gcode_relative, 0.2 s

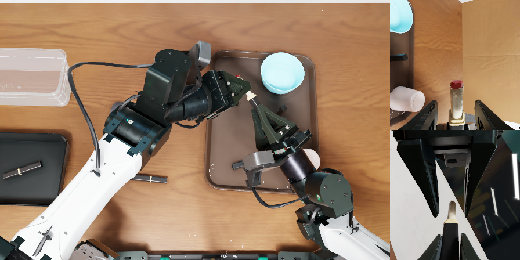R 285 -83 285, 78 56 29, 0 -46 89, 14. L 322 -46 305, 39 -84 -38, -4 -43 90, 30. Camera 26 42 908, 34 0 -94, 0 -100 0

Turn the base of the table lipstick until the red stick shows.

T1 G91 G1 X0.3 Y0.4 Z0.0 A-6.6 B-4.6 C-1.6 S0.0
T2 G91 G1 X0.0 Y0.0 Z0.0 A0.0 B0.0 C0.0 S30.1
